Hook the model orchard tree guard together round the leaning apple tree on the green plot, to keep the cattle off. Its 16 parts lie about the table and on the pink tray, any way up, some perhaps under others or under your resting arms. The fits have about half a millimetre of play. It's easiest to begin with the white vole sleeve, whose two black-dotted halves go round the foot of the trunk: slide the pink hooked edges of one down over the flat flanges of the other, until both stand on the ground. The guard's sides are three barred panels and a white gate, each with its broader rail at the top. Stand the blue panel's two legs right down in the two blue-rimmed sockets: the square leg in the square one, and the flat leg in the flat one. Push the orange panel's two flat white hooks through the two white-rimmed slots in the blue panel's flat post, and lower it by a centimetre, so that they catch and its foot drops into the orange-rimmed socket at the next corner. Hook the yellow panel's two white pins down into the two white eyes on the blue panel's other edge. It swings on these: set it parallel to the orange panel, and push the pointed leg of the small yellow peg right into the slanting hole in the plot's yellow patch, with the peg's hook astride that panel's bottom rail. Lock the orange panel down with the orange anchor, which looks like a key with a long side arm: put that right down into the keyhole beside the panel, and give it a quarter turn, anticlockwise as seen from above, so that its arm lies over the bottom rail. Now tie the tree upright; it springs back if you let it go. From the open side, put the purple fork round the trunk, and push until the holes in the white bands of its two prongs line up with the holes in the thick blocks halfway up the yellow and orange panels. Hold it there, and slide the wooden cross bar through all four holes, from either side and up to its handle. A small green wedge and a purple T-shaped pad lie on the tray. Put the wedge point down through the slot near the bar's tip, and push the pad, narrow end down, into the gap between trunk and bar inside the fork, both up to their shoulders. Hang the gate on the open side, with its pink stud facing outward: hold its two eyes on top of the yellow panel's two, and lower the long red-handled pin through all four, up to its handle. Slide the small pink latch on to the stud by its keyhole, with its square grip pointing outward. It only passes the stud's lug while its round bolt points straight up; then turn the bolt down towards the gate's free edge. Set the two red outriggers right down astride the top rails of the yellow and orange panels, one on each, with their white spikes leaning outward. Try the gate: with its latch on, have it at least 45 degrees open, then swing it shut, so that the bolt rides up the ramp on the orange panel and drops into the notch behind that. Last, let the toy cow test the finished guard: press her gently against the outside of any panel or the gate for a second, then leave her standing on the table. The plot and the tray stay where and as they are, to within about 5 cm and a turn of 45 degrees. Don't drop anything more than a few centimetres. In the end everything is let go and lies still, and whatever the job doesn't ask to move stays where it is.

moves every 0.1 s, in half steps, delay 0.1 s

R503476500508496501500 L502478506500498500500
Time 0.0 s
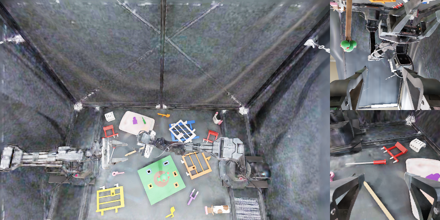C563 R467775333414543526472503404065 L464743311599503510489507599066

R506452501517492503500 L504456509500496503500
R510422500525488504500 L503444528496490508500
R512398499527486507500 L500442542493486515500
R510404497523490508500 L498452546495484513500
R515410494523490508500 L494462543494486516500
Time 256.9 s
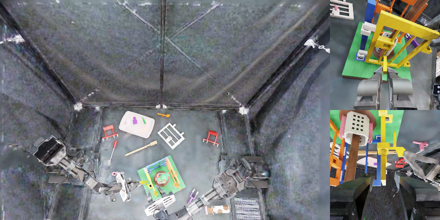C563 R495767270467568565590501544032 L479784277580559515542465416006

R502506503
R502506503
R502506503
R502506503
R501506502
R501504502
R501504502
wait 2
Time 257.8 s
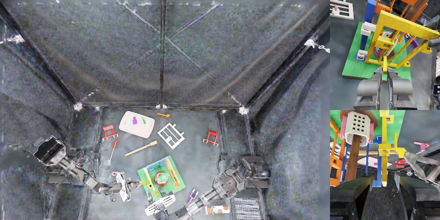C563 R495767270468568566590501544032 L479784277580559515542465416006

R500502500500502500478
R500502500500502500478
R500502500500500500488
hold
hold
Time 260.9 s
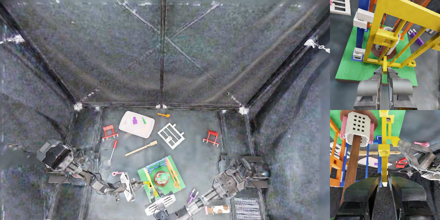C563 R495768271468568566590501543009 L483792277579560515541467415006

L507494495
L505494497
L505494497
L506494498
L506494498
L505494497
L505494497
L505494497
L505494497
L505494497
L505494497
L506494498
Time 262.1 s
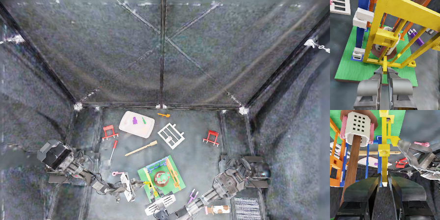C563 R495768271468568566590501543009 L483792277579560515541467415006

L504496499
hold
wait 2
L502502499
L503504498
L503506498
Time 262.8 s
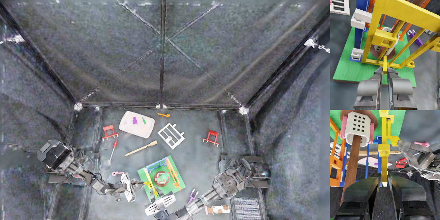C563 R495768271468568566590501543009 L484792277579560515541466416006

L502508496
L504510495
L503514493
L501512494
L501514494
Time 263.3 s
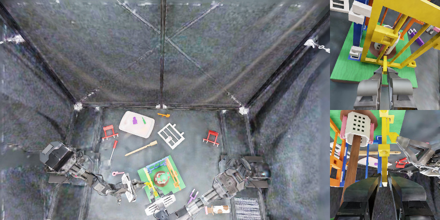C563 R495768271468568566590501543009 L485794276579559515542466416006

L501516494
L499514496
L499512496
L499510496
L499510496
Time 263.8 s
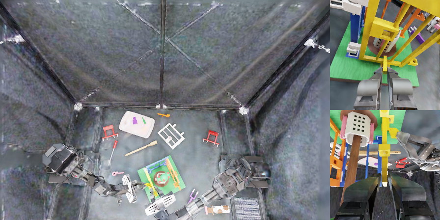C563 R495768271468568566590501543009 L485796275579559515542466416006

L500500500
hold
hold
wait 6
R499500498502500499522 L499502498500500500524
R500500500500500500522 L499502498500500500524
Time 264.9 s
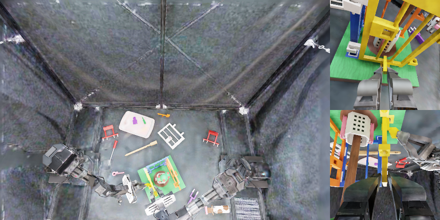C563 R495768271468568566590501543019 L485796275579559515542466416012

R499500498500500500512 L499500498500500500517
hold
hold
hold
hold
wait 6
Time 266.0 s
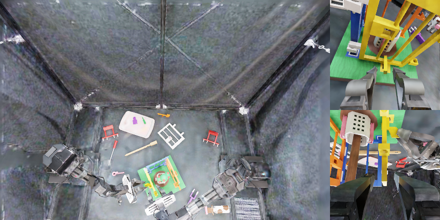C563 R495768271468568566590501543030 L485796275579559516542466416029

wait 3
R508484484 L479484495
R515468470 L460472492
R524442451 L440448496497498502500
R529422437498500501500 L429434507495496503500
R536418457492506506500 L448454534486490505500
R538422485485510510500 L471484555479484508500
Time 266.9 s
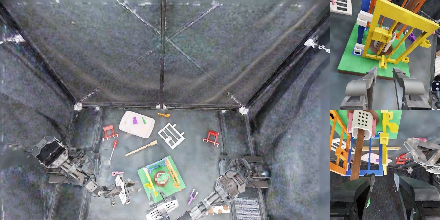C563 R499756263469568566591501541030 L476784274580559514543462418029

R535424504482512513500 L486504569478482511500
R538418519480516517500 L490512579477480509500
R544420530477520519500 L491518580473480507500
R537438528479518515500 L492522565477484506500
R541450540479520512500 L495522565475480506500
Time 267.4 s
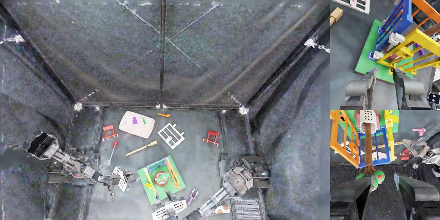C563 R507741265468573560594516530030 L475784290575565513555450434029

R544456547475522513500 L495522565471480504500
R535466539483518510500 L494518551478484504500
R531478544480518510500 L499518550478482504500
R536488553475522510500 L504518546472482503500
R536498568472528513500 L511518563464476501500
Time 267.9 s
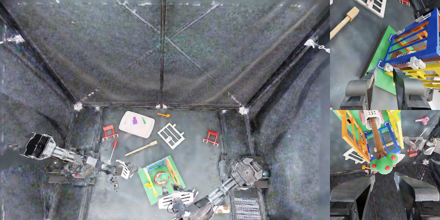C563 R513735273470579553595526515030 L476785299574567510562440449029

R532508576471530511500 L516516567463474500500
R529526575471530508500 L523514563463474500500
R527538572470530507500 L529510561463476500500
R518530546481520504500 L521508539476486500500
R517538542480520502500 L521508544474484499500
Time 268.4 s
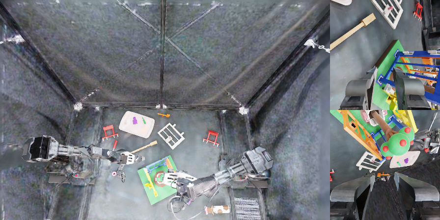C563 R519738290474587542593534485030 L480787314573568506568429480029

R521548544477524502500 L525510549468480500500
R518538539482520503500 L519508543476482500500
R510522525491512501500 L518510549474482501500
R506512501 L524512554468482500500
R505508497 L522514573463476500500
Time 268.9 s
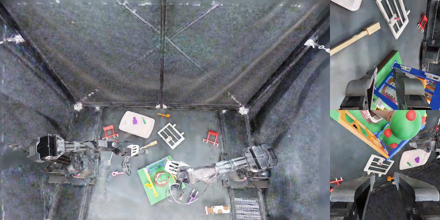C563 R522743296476590536590534473030 L485788323572569501569428504029

R503508498 L520514579463474500500
R503508498 L518516576460474499500
R503508498 L516514574460474499500
R505506497 L512514572462474498500
R503508498 L511514571462474498500
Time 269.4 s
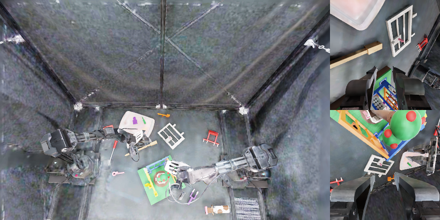C563 R522743296476590536590534473030 L489791338573569497565432534029

R503506498 L510512572463474497500
R505506497 L510512572462474495500
R505508497 L508510573462474495500
R503508498 L507510571462472495500
R505508497 L508506570464472494500
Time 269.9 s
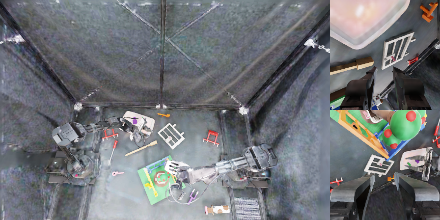C563 R522743296476590536590534473030 L491793353575566493554445563029

R505508497 L509502567464472494500
R505506497 L510498569464472491500
R505508497 L509498567464472491500
R505508497 L508500570464472491500
R505508497 L510498569466472490500
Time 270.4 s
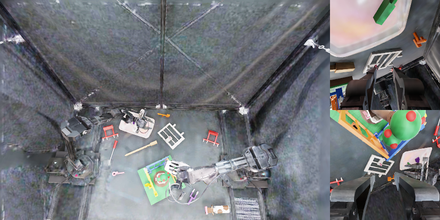C563 R522743296476590536590534473030 L493795369579561492535466587029

R505508497 L510500569465472488500
R503506498 L510500569465472488500
R505506497 L511504571465474488500
R505508497 L512506565469476488500
R503508498 L509504550479482491500
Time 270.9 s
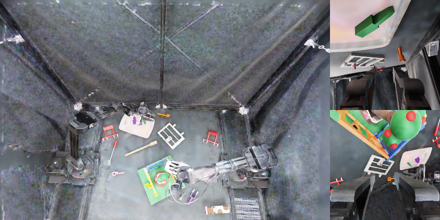C563 R522743296476590536590534473030 L496798383584554494514489598029

R505506497 L514504534484488492500
R505508497 L520506525488492494500
R505508497 L522504521491494494500
R505508497 L519502516494494495500
R505508497 L518498512494494495500
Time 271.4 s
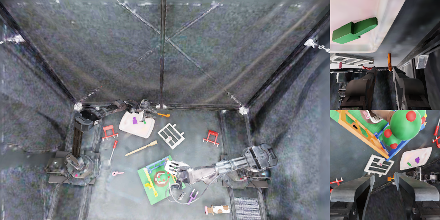C563 R522743296476590536590534473030 L499801388585552495507498600029

R505508497 L519498509494496495500
R503506498 L519498509495496493500
L517498507497496495500
L516496506497498495500
L514492502
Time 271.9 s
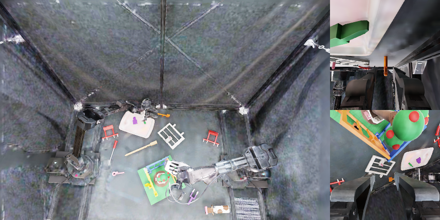C563 R522744296477591535590534472030 L501803390586551496504501600029

L510490500
L507488500
L507488500
L506488498
L506490498
L506490498
L506490498
L506488498
L506488498
L506490498
L504490499
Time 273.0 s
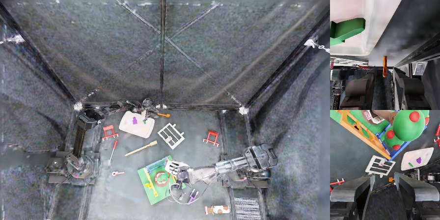C563 R522744296477591535590534472030 L502803390587550496504502600029

L503492500
L501492502
L501492502
L501492502
L501492502
L501492502
L501494502
L500494500
L500494500
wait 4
L500496500
L500496500
L500496500
hold
hold
hold
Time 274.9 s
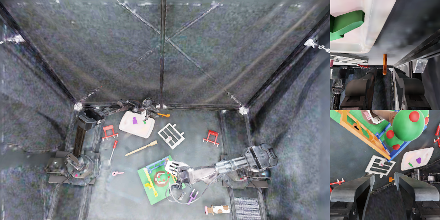C563 R522744296477591535590534472030 L502802390587549496504502600029

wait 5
L502506499
L507510500
L507512500
L509518499
L510524500
L510526503
L511526505
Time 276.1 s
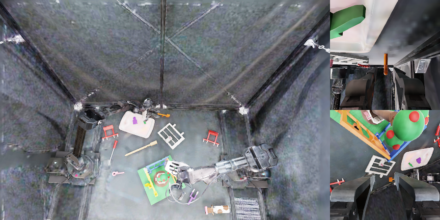C563 R522744296477591535590534472030 L504802390587549496504501600029

L512528503
L511526502
L514524502
L515524504
L514524502
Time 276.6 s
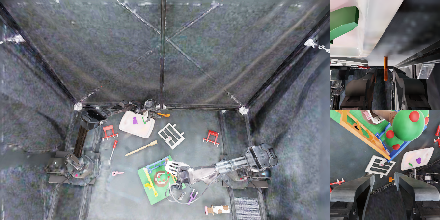C563 R522744296477591535590534472030 L506805390587549496504501600029

L513524501
L514522502
L511520505
L512520503
L512520503
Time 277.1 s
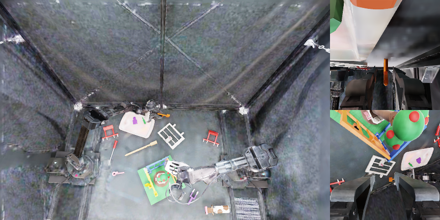C563 R522744296477591535590534472030 L508806390587549496504501600029

L510520503
L506518501
L504516502
L502516503
L501516502
L501516502
L501516502
L501516502
L501516502
L501516502
L501516502
L501518502
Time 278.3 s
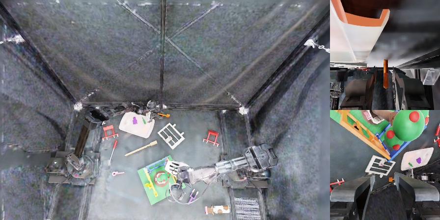C563 R522744296477591535590534472030 L510807390587549496504501600029

L501512502
L501508502
L501506502
L501504502
L501504502
L501504502
L500506500
L500506500
L501504502
L501504502
hold
L500504500
L500504500
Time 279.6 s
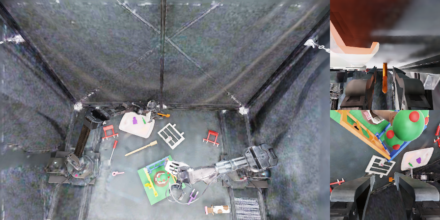C563 R522744296477591535590534472030 L510808390587549496504501600029

L500502500500500500471
L500502500500500500471
L500502500500500500485
L500502500500500500494
L502502499500500500494
